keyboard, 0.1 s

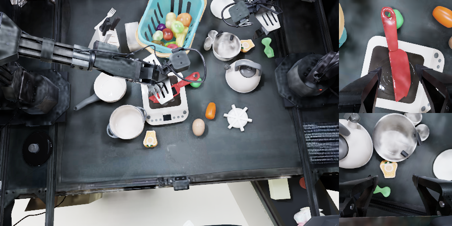R 265 719 451, -10 99 -2, -38 -2 93, 62. L -5 736 258, 41 90 15, 39 -3 -92, 51. Camera 828, -1 98 22, 100 1 0

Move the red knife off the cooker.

R> d1 f3 w2 L> d4 w2 q1 x1
